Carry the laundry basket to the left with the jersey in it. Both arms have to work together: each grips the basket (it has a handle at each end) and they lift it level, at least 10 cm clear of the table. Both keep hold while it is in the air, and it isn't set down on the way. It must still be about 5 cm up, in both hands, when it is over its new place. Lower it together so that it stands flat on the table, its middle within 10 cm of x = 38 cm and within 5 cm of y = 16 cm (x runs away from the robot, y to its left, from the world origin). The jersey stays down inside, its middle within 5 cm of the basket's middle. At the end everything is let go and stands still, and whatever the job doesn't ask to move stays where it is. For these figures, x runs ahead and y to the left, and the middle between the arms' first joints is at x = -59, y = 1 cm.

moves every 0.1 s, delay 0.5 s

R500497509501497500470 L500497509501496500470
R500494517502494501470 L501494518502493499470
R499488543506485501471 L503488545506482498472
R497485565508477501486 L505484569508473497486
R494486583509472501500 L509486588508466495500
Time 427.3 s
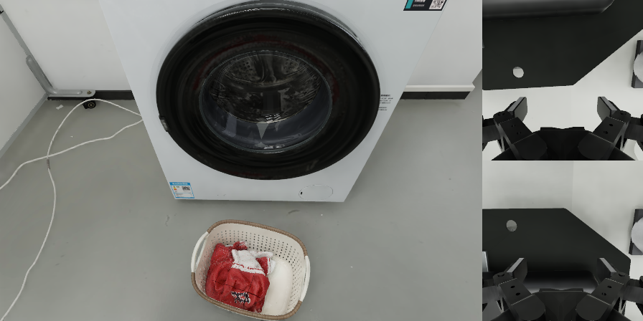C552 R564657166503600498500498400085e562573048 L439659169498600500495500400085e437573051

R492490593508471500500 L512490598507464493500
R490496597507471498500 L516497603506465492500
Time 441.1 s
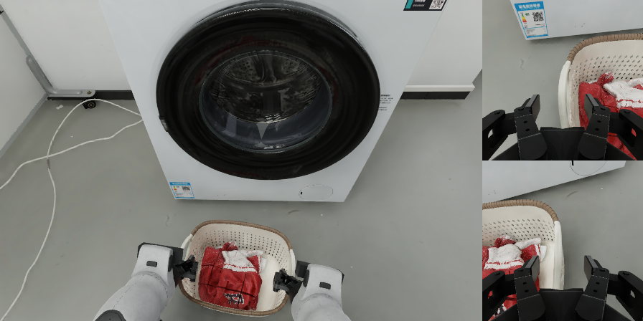C552 R530693309495578562597519484055e550620160 L457693322510576564599501483055e443632168

R499494503501500500476 L500495502501500500475
R501496500500500500487 L498496501500500500487
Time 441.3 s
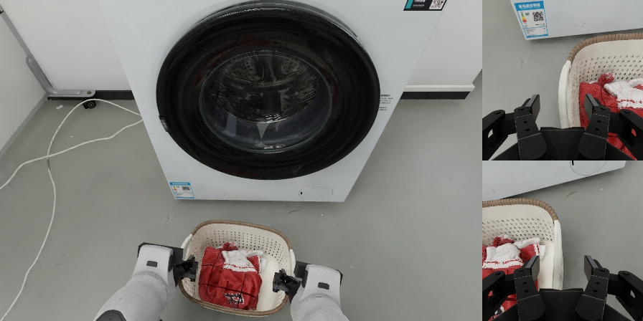C552 R530694309496578562597518484054e550621160 L457694322510576565599501484054e443634168

R502497499500499499490 L497496500500500501489
R502497498499499499490 L497496500500500501489
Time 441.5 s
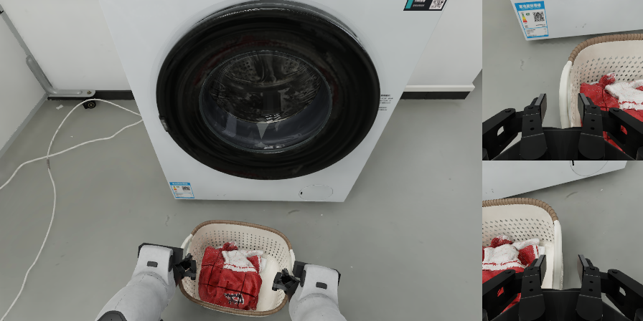C552 R530695311496577563597517484024e549623161 L457694323510575566599501484025e443635168

R502497498499499499490 L497497500500500501489
R502497498 L498497500
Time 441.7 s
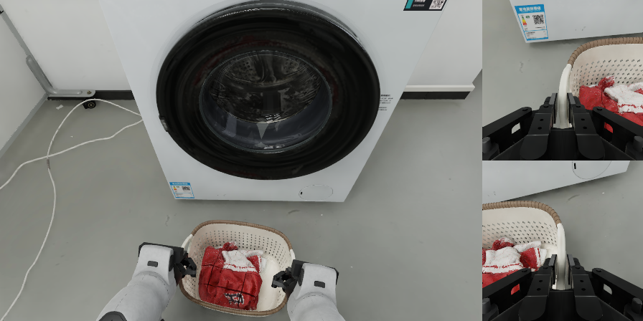C552 R529694312496577564597518484010e549624161 L458694324511574566599499485011e443636168

R502498498 L498498500
R502499498 L498498499
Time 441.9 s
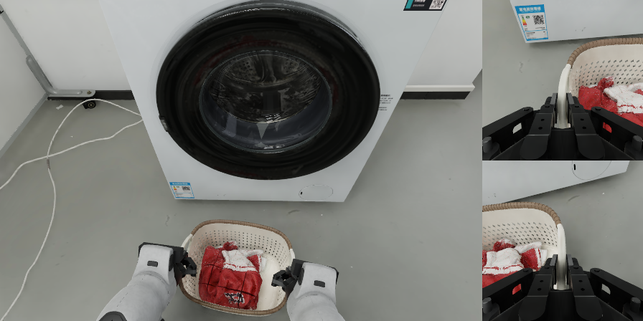C552 R529694312496576564597518484010e549625161 L458694324511574566599499485011e443636168

R502499497 L498499499
R502499497 L498499499
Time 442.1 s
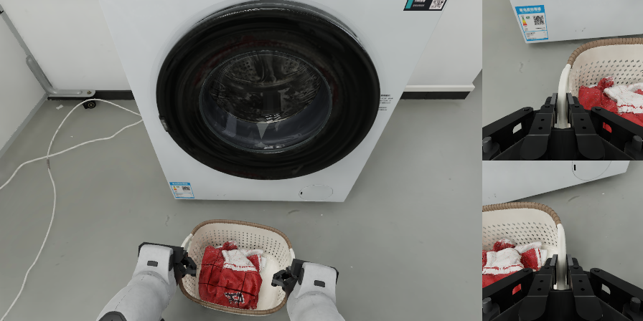C552 R529694312496576564597518484010e549625161 L458694324511574567599499485011e443636168

R502499497 L498499499
R502499498 L498499499
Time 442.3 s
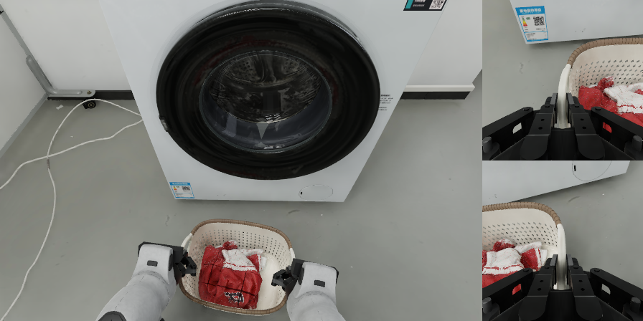C552 R529693312496576565597518484010e549625161 L458693324511574567599499485011e443636168

R502499498 L498499499
R502500498 L497499499
R502500498 L497499499
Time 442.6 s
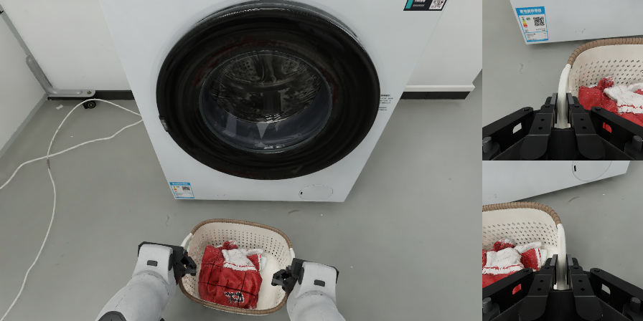C552 R529693312496576564597518484010e549624161 L458693324511574567599499485011e443636168

R502501498 L497500499
R502502498 L497500499
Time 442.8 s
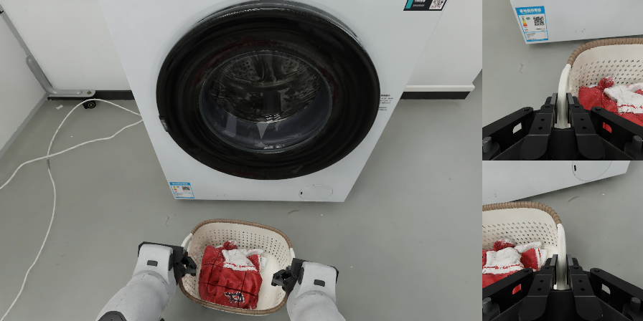C552 R529693312496577564597518484010e549624161 L458693324511574567599499485011e443636168

R502502498 L497501499
R502502498 L497501499
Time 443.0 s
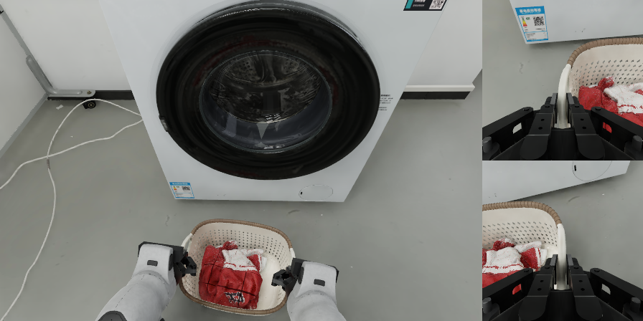C552 R529693312496577564597517485010e549624161 L458693324511574567599499485011e443636168

R502502498 L497501499
R502502498 L497501499
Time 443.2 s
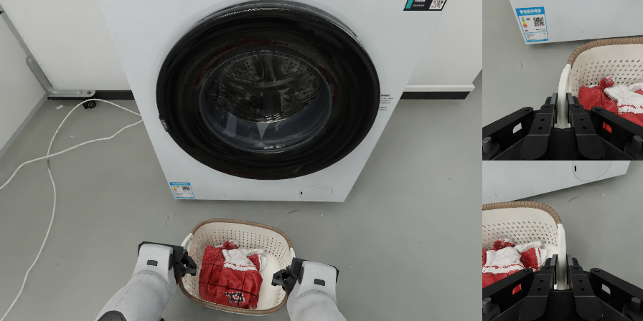C552 R529693312496577564597517485011e549624161 L458693324511574567599500485011e443636168

R502502498 L497501499
R501497498 L499496499
R500491498 L500490499501501500490
R499476498 L499476499
R498463498 L499463499
R495448497 L495448498
R491439497 L491439497
R482437496 L482438496
R474439496 L474440495
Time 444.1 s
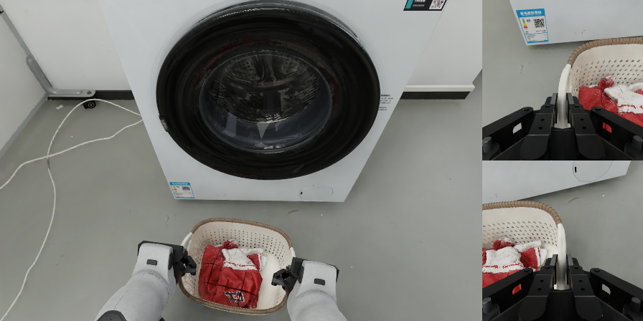C552 R529691312496577564597517485011e549623160 L458691324511573567599500485011e443634168

R460451496 L460452494
R449463496 L449464494
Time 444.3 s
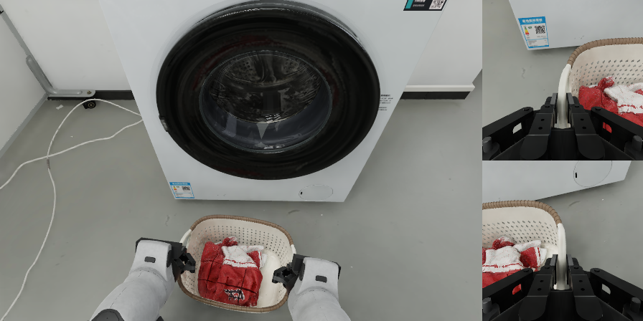C552 R529684312496577564597517485011e549620160 L458684325511573567599500484011e443631167

R448479498 L448480495
R452491499 L452491496
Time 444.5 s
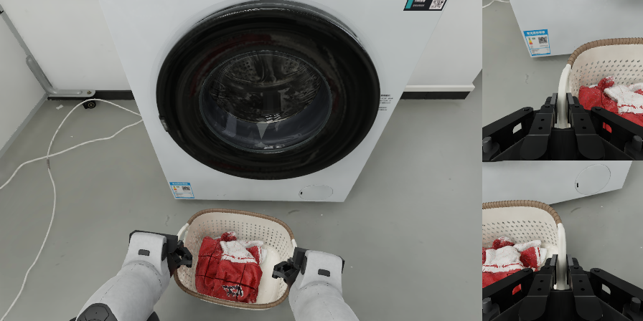C552 R528674312496577564597517485011e549616158 L457673324510573567599500484011e442626166

R467499503 L466499498
R480504506502503499490 L479502499
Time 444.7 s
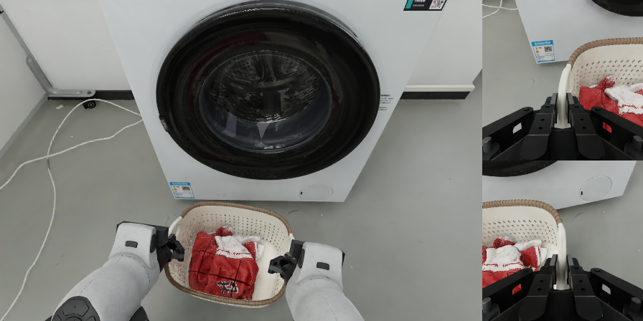C552 R523664311495577564598517486011e548613156 L452664324510573567599501484011e440622165

R492506509502503499490 L491503501501500497490
R499505509502503499490 L498502501501500497490
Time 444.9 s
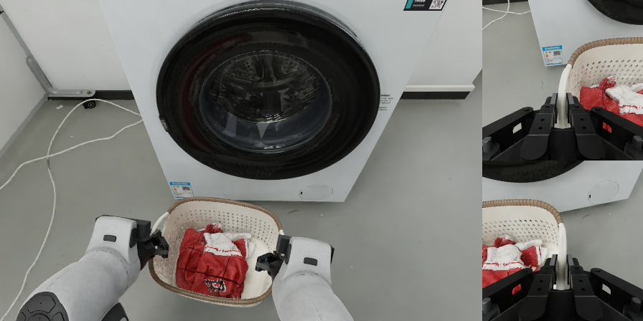C552 R514659309495577563598518487011e545612155 L443659323509574567599502484011e437618164

R502503509502503500490 L501500502502500497490
R502502509502503500490 L501500502502500497490
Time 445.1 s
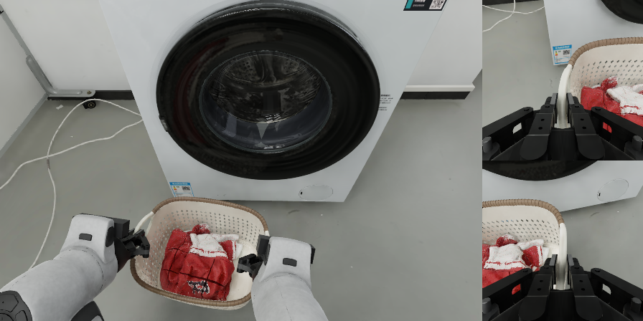C552 R507657307494578562598518487012e542613155 L436658322509574566599502484011e435617163

R501502508502503500490 L501500502502500497490
R501502508502503500490 L501500502502500497490
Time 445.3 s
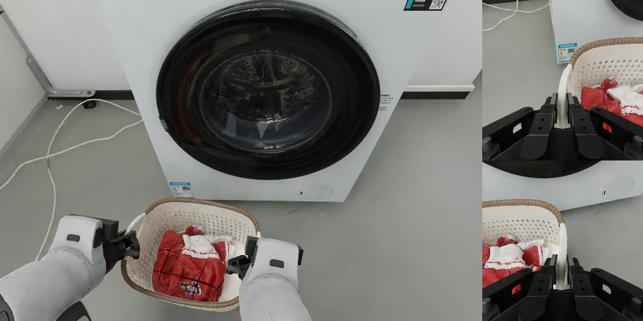C552 R504658307494578562598518487012e541614155 L434658322509575566599502484011e433617163

R501502508502503500490 L500500502502500497490
R501502508502503500490 L500500502502500497490
